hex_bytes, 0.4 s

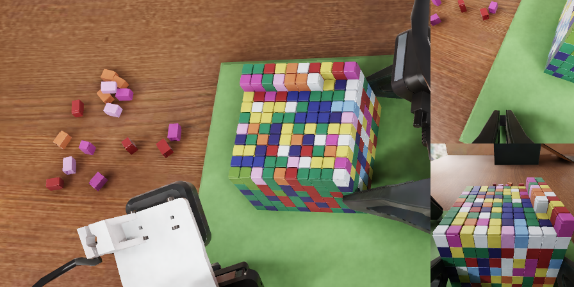R -151 669 337, -98 13 17, 17 1 98, 81. L -269 678 259, -15 67 73, 98 1 19, 6. Camera 698, -33 83 44, 93 37 0

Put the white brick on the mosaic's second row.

8008008008008008002C680A8217FA7F98017F8F8A
